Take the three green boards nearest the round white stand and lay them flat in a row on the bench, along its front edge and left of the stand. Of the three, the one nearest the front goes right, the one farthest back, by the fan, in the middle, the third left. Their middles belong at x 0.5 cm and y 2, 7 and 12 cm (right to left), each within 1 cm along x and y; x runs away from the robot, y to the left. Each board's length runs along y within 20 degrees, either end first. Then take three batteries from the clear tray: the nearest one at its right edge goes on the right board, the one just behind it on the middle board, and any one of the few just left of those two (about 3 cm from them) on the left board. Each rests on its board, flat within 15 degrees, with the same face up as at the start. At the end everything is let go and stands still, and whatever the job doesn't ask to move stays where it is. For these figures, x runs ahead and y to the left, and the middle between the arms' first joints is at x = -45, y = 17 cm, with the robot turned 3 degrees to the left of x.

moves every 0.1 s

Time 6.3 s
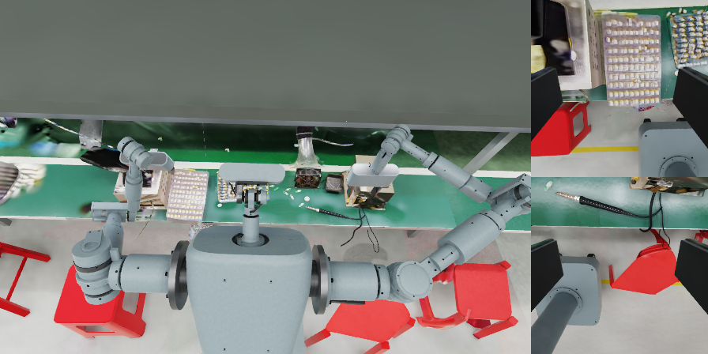C559 R601768392500600501600500501088e675691345 L406760409500594533600501496088e382766366

R499509500500490500460
R499520500499480499460 L496501498
R497532500498470499470 L496501498
R494540502499462499488 L498501499
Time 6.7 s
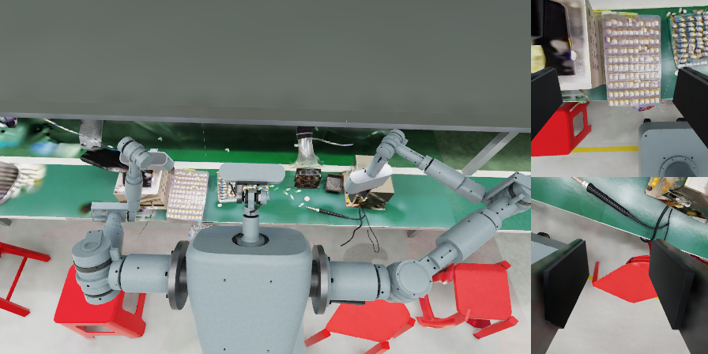C559 R599777393499600501592500538045e674694347 L406760409500594533600501496088e382766366

R490548504499457499495 L498501500
R487552505499455499500 L498501499
R482553509499454499500
R479550512499454499500
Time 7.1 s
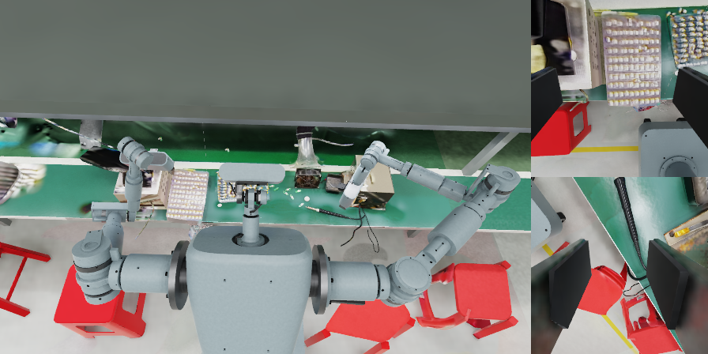C559 R592799397499600501545499589043e667702355 L406760409500594533600501496088e382766366

R474547515499455499500
R471543517499454500500
R467539522499453500500
R465535525500454499500
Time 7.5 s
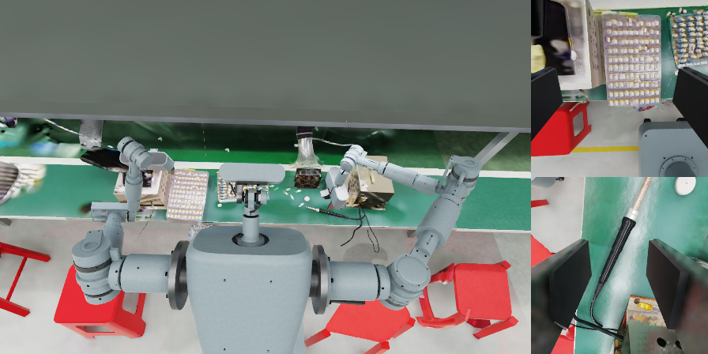C559 R579816406499600501474499597043e654712368 L406760409500594533600501496088e382766366

R462531527500454499500
R461527528499454499500
R462524532500455499500
R461521532500454499500
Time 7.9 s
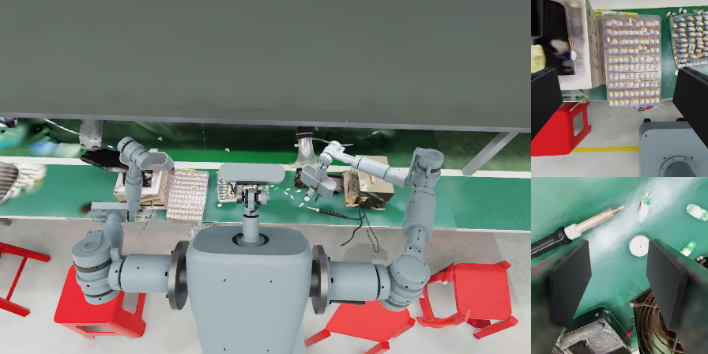C559 R563827420499600501416499555043e635719378 L406760409500594533600501496088e382766366

R467516529500459499500
R471513525499464500500
R481510519499472500500
R487507514500480499500
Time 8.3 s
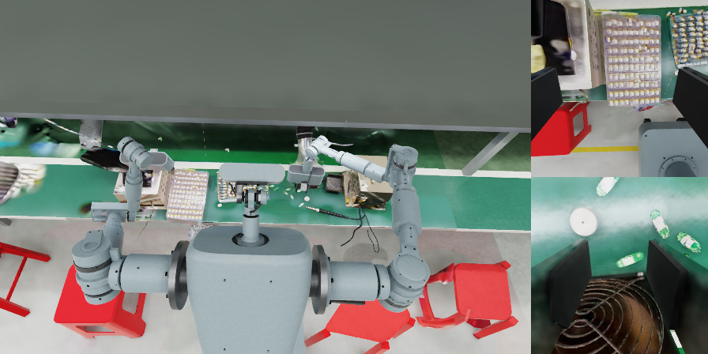C559 R552832431499600501400499507043e621723383 L406760409500594533600501496088e382766366

R494508507500491499500
R499510500
R502507498
R502502499
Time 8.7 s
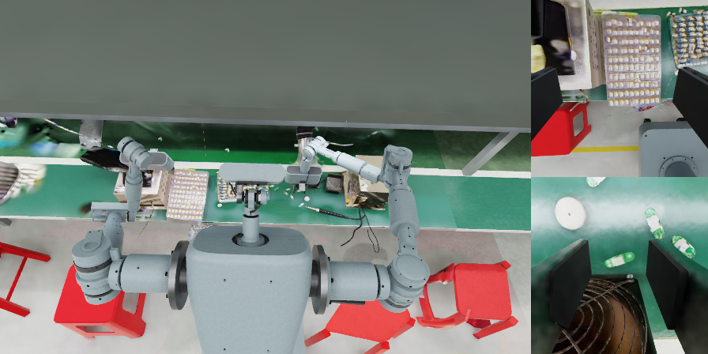C559 R550834431499600500400499502043e618725384 L406760409500594533600501496088e382766366

hold
R502501499
R502502499
R502502499
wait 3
R500503503
R499505505
R498508505
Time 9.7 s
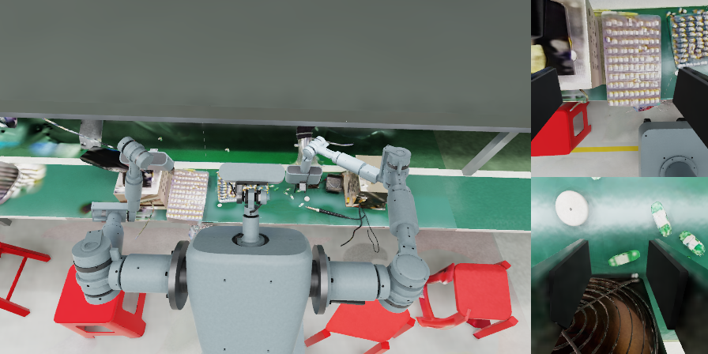C559 R551836433500600500400500503043e617726384 L406760409500594533600501496088e382766366

R499510505500501500500
R500511502
R499511501
R499508501
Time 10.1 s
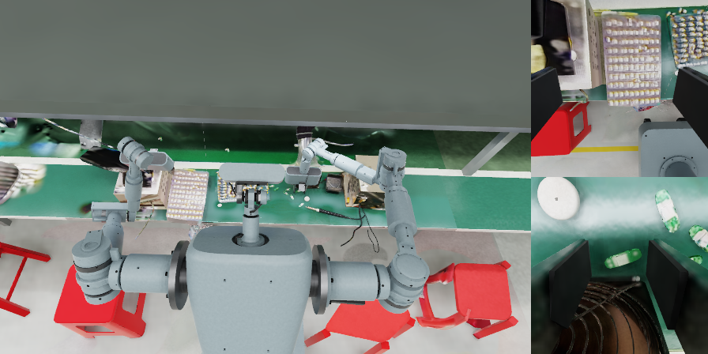C559 R551840434500600500400500504043e614728384 L406760409500594533600501496088e382766366

R500505500
R500502499
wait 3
R500501500
R500502501
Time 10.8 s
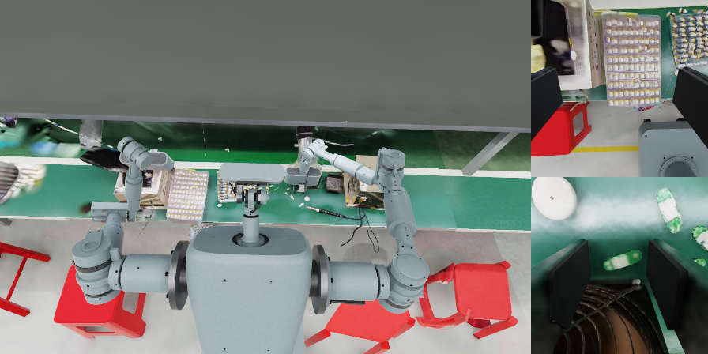C559 R551841434500600500400500504043e614729383 L406760409500594533600501496088e382766366

R500503500
R500502500
R500502500
R500502500
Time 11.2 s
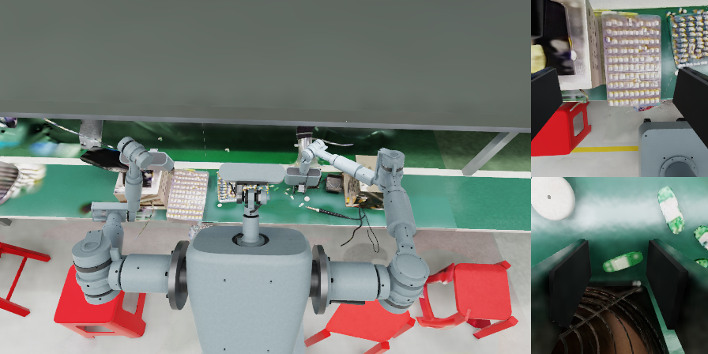C559 R551842434499600500400499504043e614729383 L406760409500594533600501496088e382766366

R500500500
R500500500
R500500500
R500499499
R501498499
hold
R500500500500500500481
R500500500500500500481
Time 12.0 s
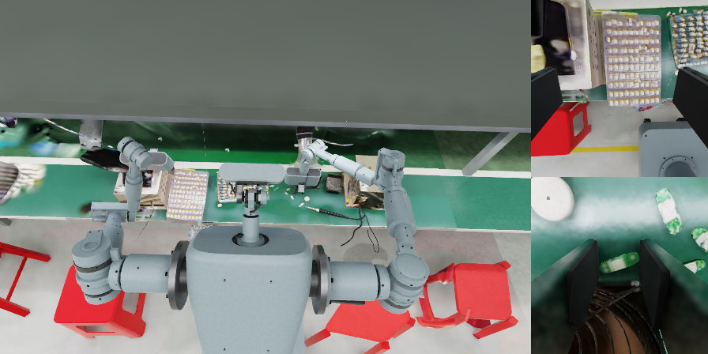C559 R551842434499600500400499504030e614729383 L406760409500594533600501496088e382766366

R500500500500500500494
R500500500500500500494
R500500500500500500494
R500500500500500500504
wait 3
R500495500
R500491500
R497488495500503500500
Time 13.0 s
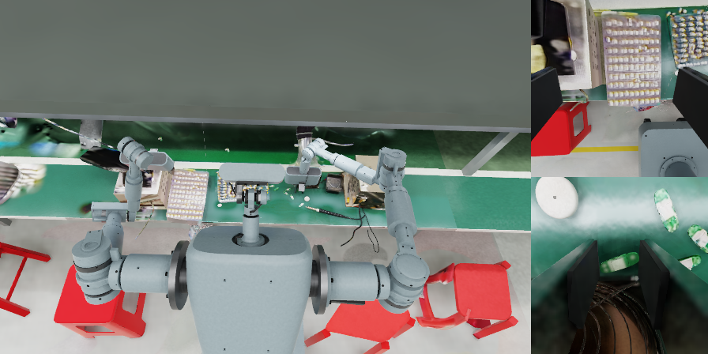C559 R550839434499600501400499504030e615728384 L406760409500594533600501496088e382766366

R493486490500506500500
R485489479500509500500
R479491470500512500500
R473495461500512500500
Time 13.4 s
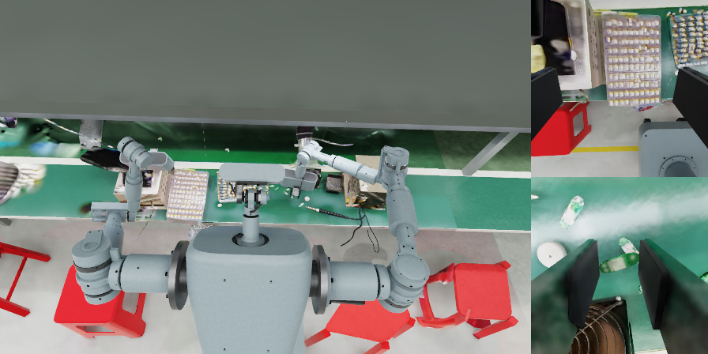C559 R543835423499600500402499521030e615726384 L406760409500594533600501496088e382766366

R470499456500513500500
R473504461500512500500
R478507468500510500500
R485510478500508500500
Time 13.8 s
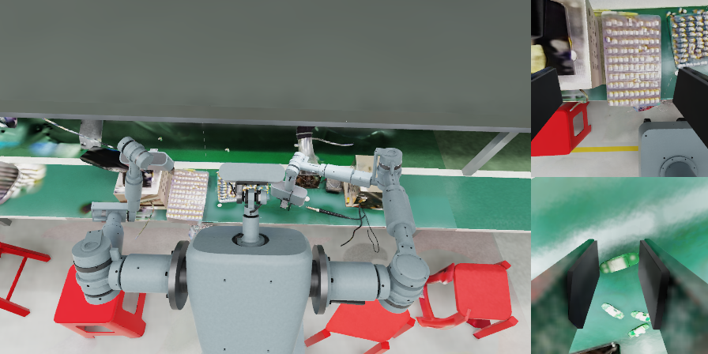C559 R533836408499600500407499538030e612727384 L406760409500594533600501496088e382766366

R491512487500506500500
R496511494
R499509498
R500505500
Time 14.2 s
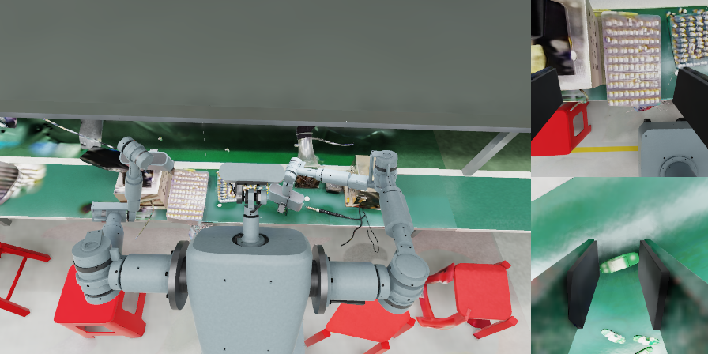C559 R531840406499600500409499542030e610730384 L406760409500594533600501496088e382766366

R500503500
R500502500500500500514
R500501499500500500511
hold
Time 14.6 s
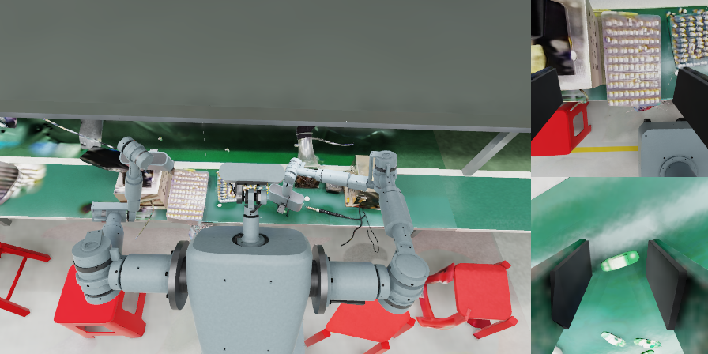C559 R531841406499600500409499542042e610730384 L406760409500594533600501496088e382766366

hold
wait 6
R500495500
R500491500
R505487503500504500482
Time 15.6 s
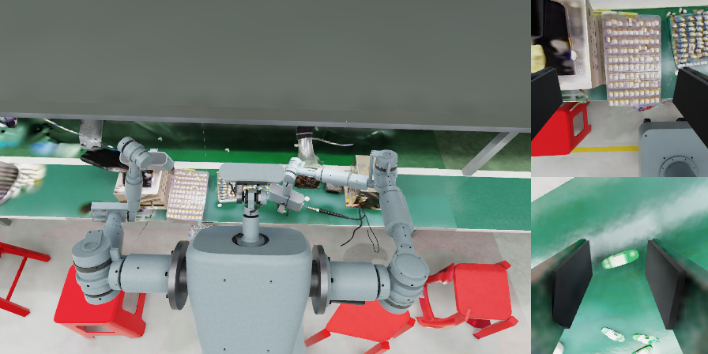C559 R532839406500600501409500542035e611729384 L406760409500594533600501496088e382766366

R509485505500509500482
R521486510500515500493
R531488513500518500500
R534493514500518500500
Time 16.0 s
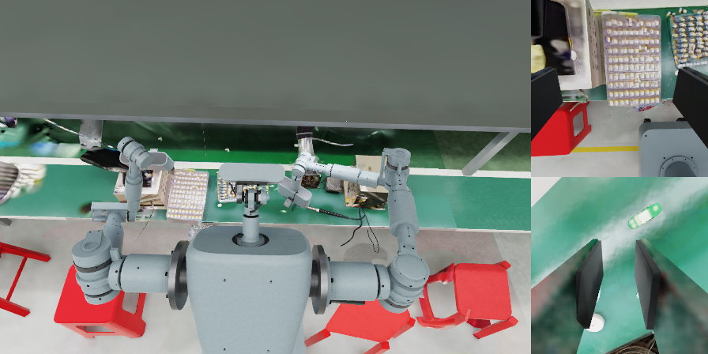C559 R542834410500600500421500562024e619726383 L406760409500594533600501496088e382766366

R533497515500518500500
R525503510500514500500
R517507507500510500500
R508508503500504500500
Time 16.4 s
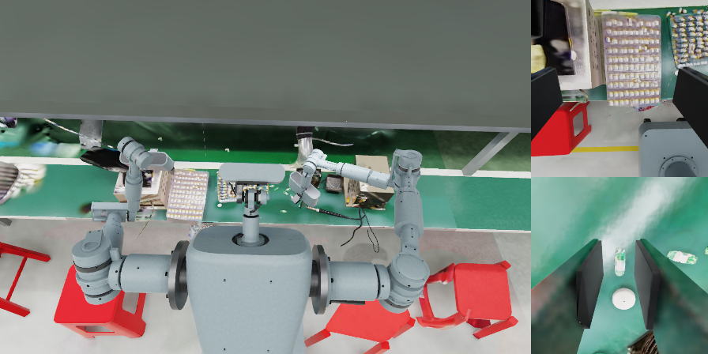C559 R551835413500600500434500575024e626725381 L406760409500594533600501496088e382766366

R502509501
R500505500
hold
hold
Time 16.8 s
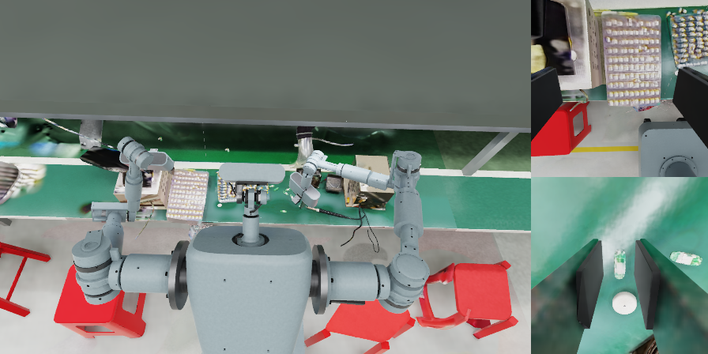C559 R551837413499600500434500575024e626727381 L406760409500594533600501496088e382766366

hold
R499504500
R499509500
R499509500
R500508499
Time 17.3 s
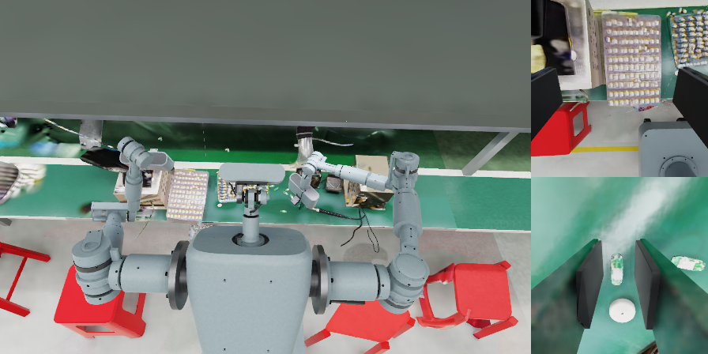C559 R550839414499600500435499576024e625728381 L406760409500594533600501496088e382766366

R500506500
R500504500
R500503500
R501502500
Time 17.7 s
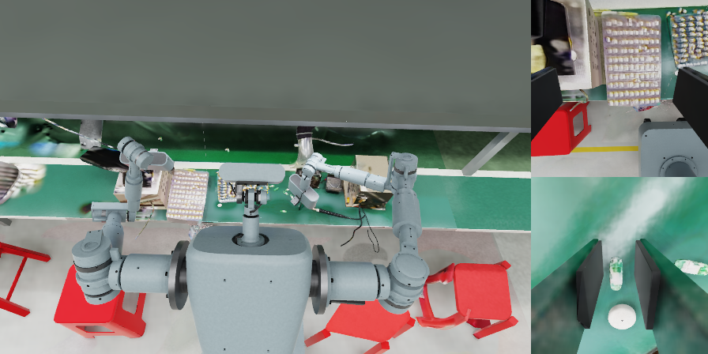C559 R550841414499600500435499576024e624729380 L406760409500594533600501496088e382766366

R500501500500500500484
R500500500500500500484
hold
hold
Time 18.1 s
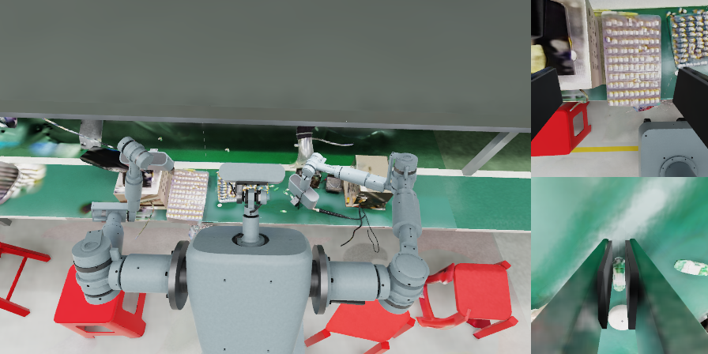C559 R550841414499600500434499576009e625729380 L406760409500594533600501496088e382766366

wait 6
R500496500
R500491500
R498488498501509500500
R496488497501517500500
R488490491500525500500
